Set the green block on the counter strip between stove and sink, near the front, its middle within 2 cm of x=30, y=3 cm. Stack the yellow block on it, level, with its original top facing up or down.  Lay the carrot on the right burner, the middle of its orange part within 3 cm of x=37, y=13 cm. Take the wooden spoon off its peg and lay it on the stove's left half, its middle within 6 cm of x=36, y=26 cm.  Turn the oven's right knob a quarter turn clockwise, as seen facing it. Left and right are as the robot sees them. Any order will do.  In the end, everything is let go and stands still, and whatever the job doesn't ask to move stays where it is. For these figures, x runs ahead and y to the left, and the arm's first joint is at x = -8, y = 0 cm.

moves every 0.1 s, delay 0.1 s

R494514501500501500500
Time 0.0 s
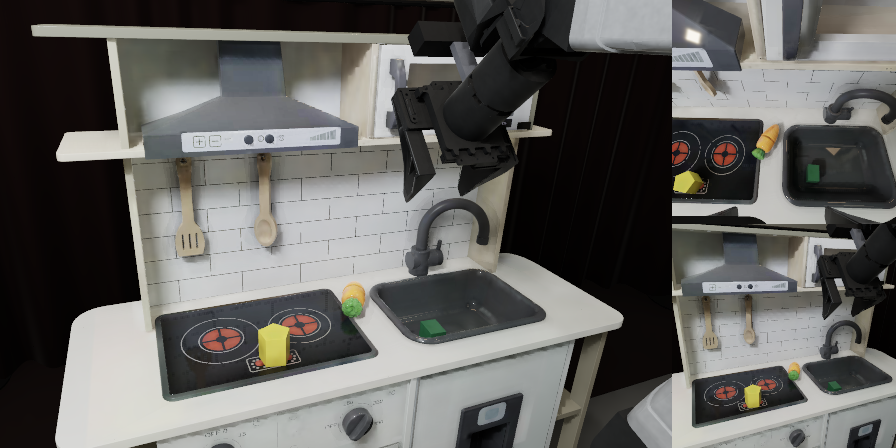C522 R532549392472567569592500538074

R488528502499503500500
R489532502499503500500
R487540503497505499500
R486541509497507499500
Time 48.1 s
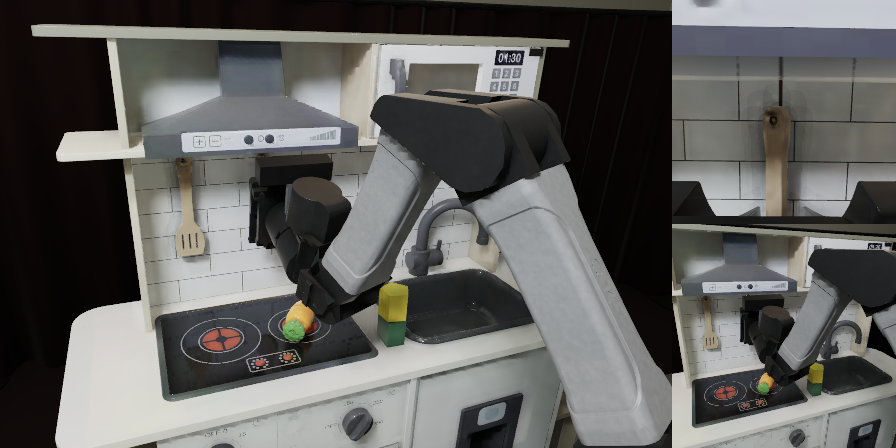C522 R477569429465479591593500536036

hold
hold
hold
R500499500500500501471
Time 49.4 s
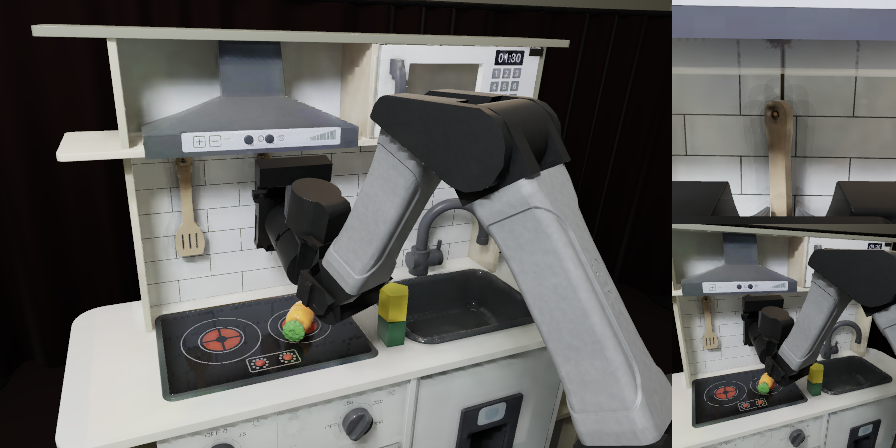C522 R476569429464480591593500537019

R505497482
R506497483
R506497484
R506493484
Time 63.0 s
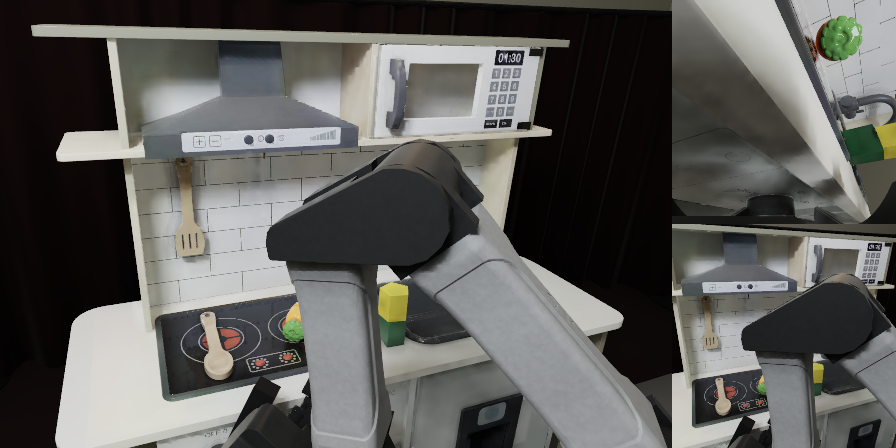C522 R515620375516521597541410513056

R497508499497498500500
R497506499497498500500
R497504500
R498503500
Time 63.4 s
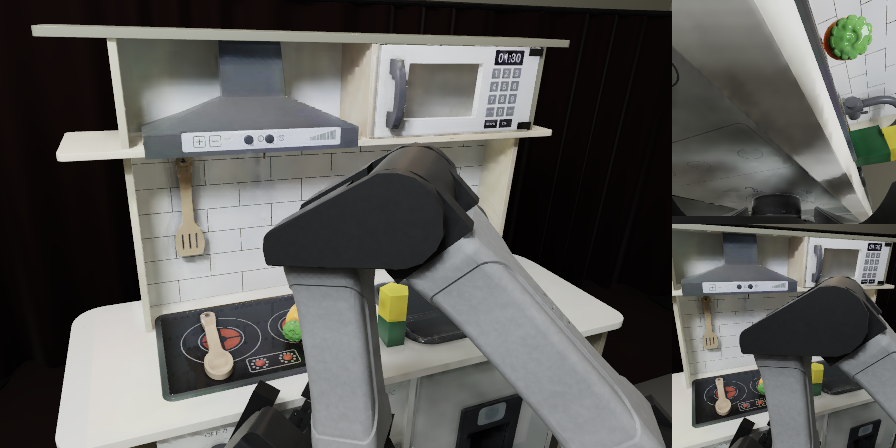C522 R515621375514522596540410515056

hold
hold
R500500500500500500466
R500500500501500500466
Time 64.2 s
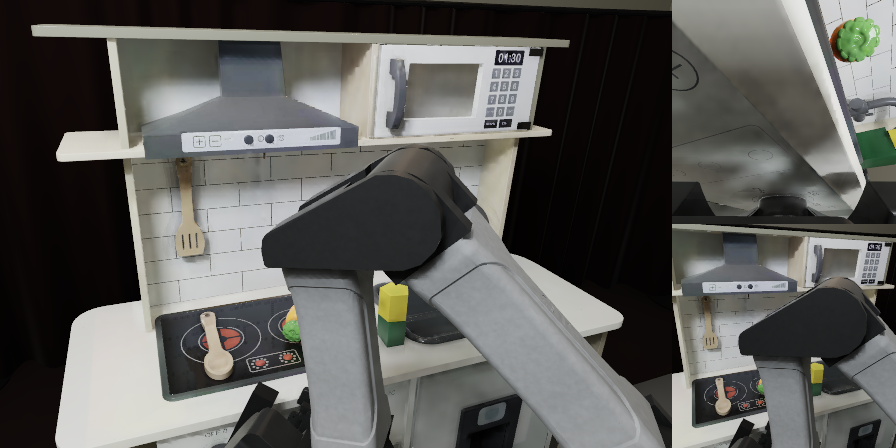C522 R514622375513524596541410516036

R501499500499500505490
R501499500497500510490
R500499500494500517490
R500499500491500522490
R500499500490501525490
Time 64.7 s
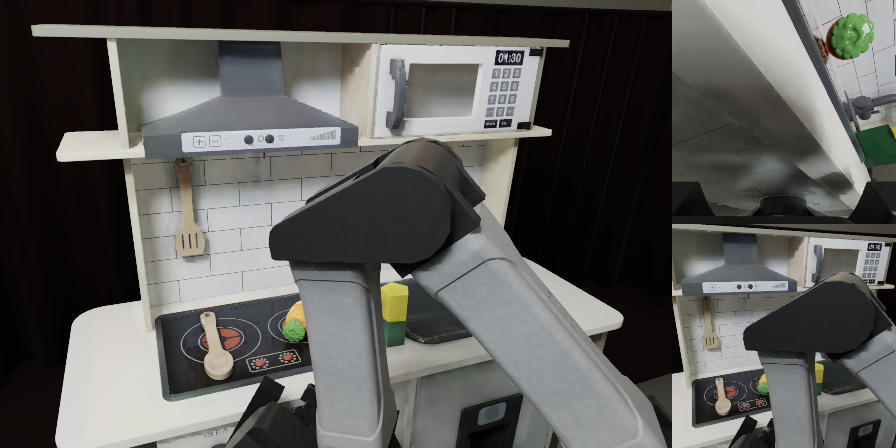C522 R514623375510527596548414519036

R499499499490501525490
R500499499490501524490
R500498500491501524490
R500498500491500524490
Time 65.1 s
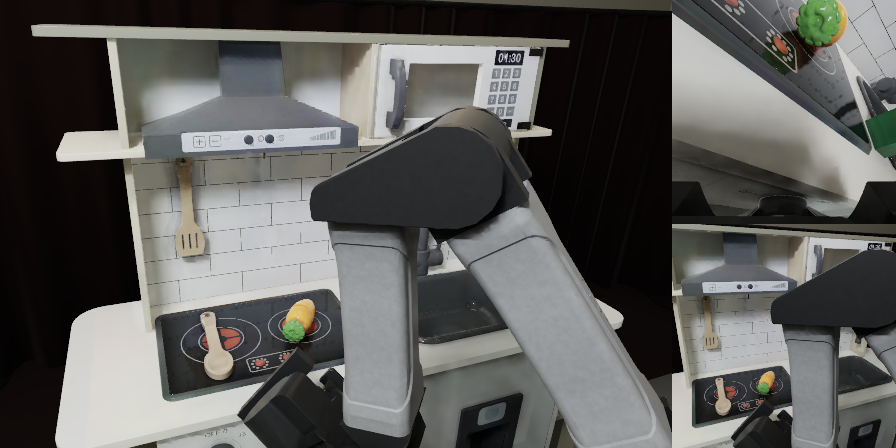C522 R513623375502539592568432527036

R500498500491500524490
R500497500491500524490
R500497500490501524490
R500497500491501524490
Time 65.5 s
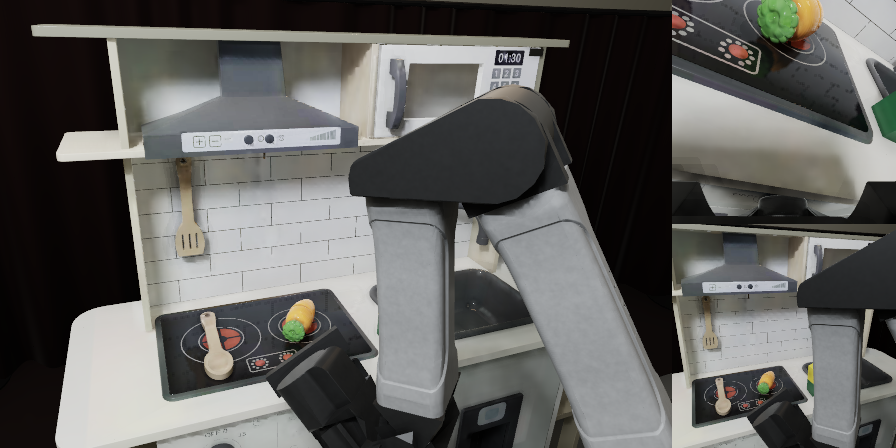C522 R513624375491547588582454533036

R500497500491500523490
R500497500491500523490
R500497500491500523490
R500497500491500523490
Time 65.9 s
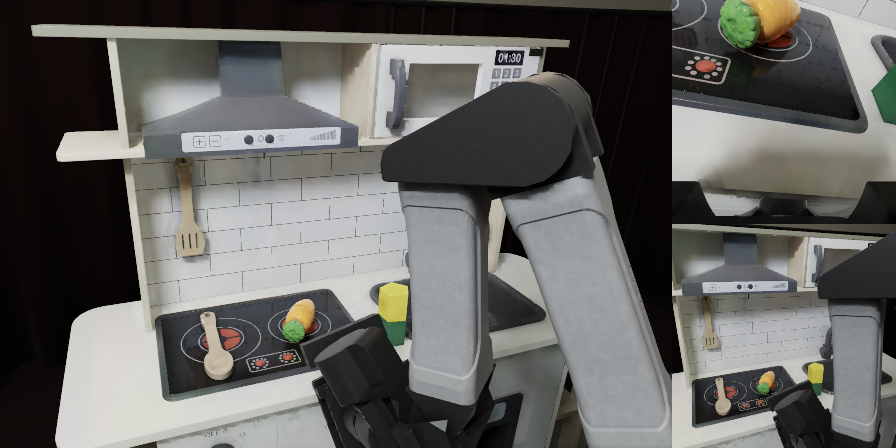C522 R512624374479552583591479536036

R501497500491500523490
R501497500491500523490
R501497500491500523490
R501497500492501522490
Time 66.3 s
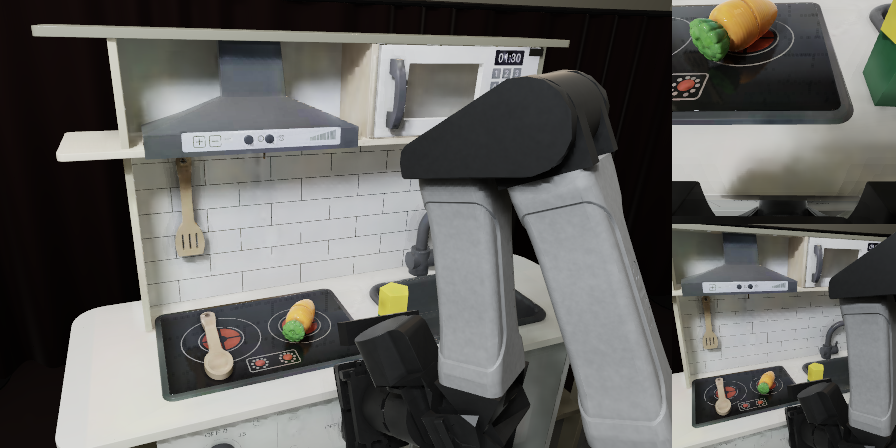C522 R511624374465554577593506537036

R501496500493501522490
R501497500493501522490
R501497501492501523490
R501497501495501516490
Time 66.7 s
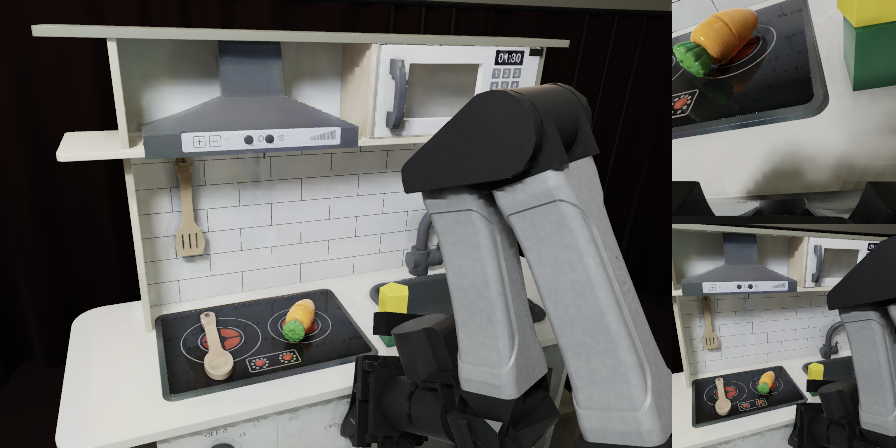C522 R511624374453551572588532535036

R502497501497501508490
R503498501
R503498501
R503498501
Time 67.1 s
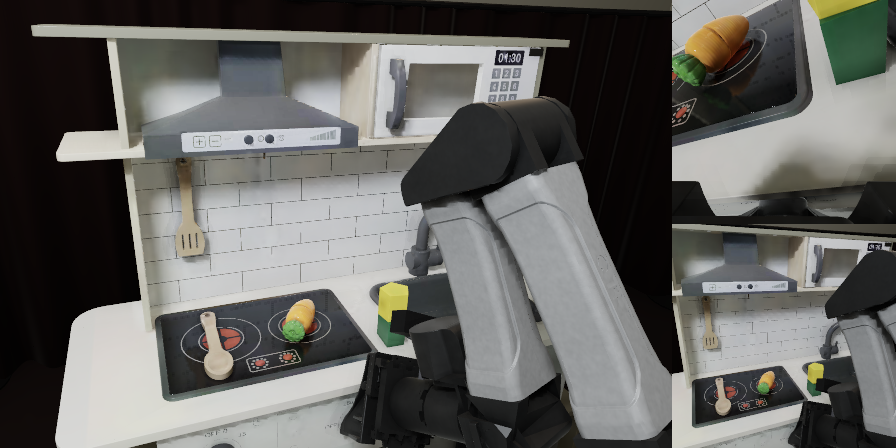C522 R511623374448549570584542534036

R503498501
R503498501
R503498502
R502498502
R502498503
R501497503
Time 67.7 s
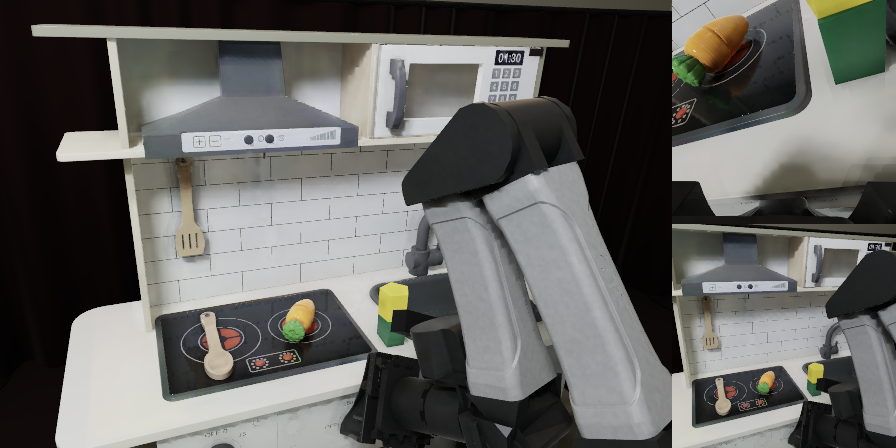C522 R511623374448549570584542534036

R501497503
R501497503
R501497503501501500521
R501498503501501500521
R501497503501501501518
R495500498
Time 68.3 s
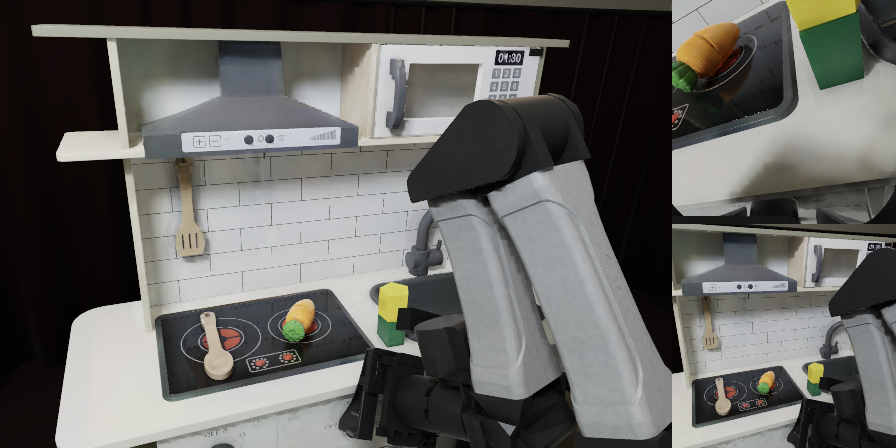C522 R513623375451549572586541531058

R493500496500496501500
R493500496500497501500
R494501497500497501500
R499500492499497500500
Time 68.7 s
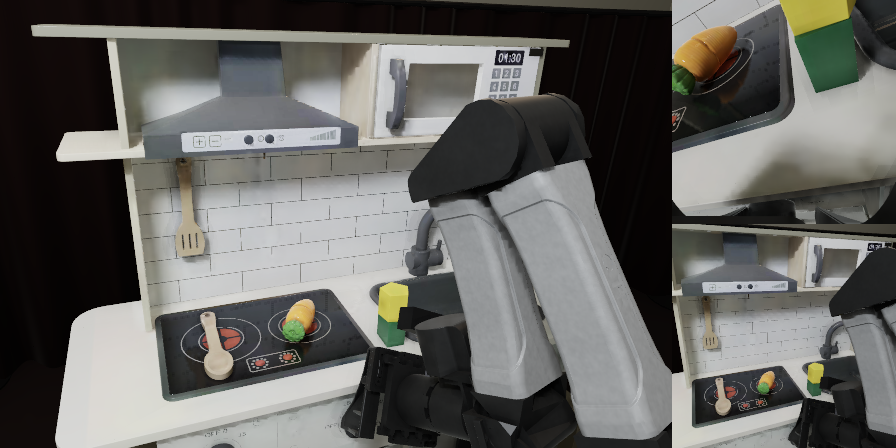C522 R513623375451548573586541531057

R505500487499498498500
R510499483498497496500
R512495484498497495500
R512490490497496494500
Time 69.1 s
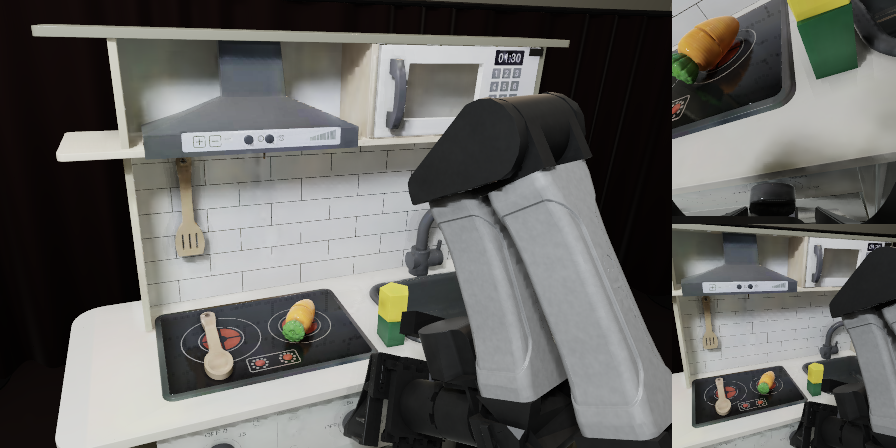C522 R514623371451550571586540531057

R513492493495496493500
R517498490491496491500
R521507483487495488500
R522513478484494487500
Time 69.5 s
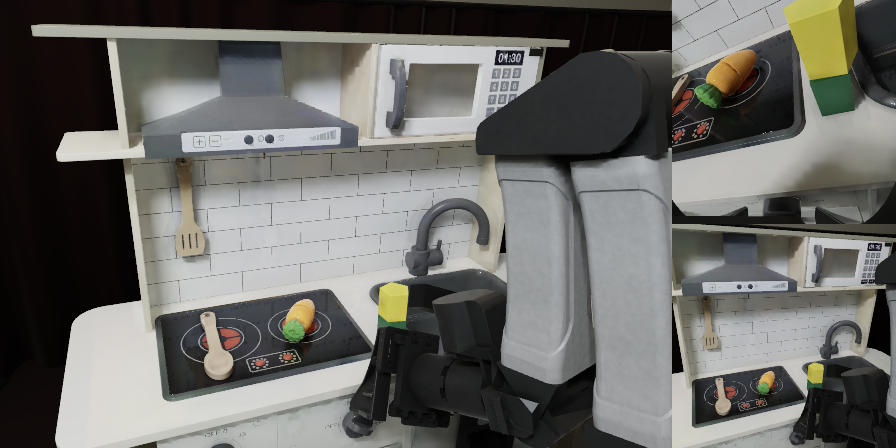C522 R516614373450548572586539534057

R522513478483494487500
R521512479483494487500
R520511479484494487500
R516513479486494490500
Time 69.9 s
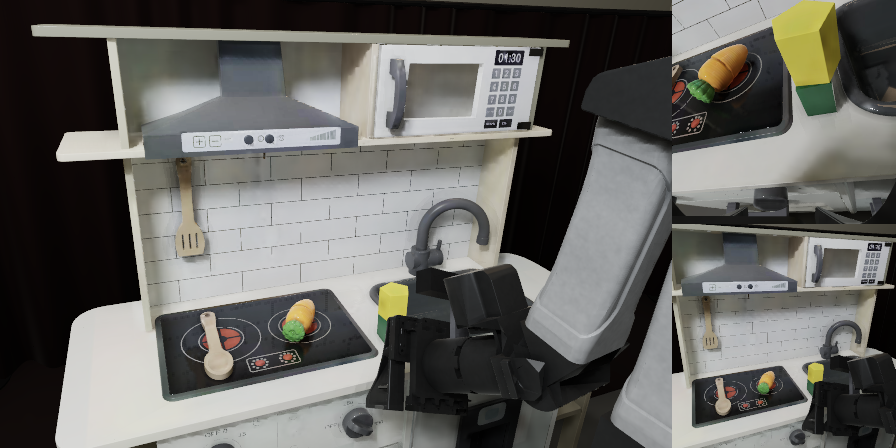C522 R521611372452556567587535534057

R512516480488495492500
R508517482490496494500
R505512487493497496500
R503508492495498497500
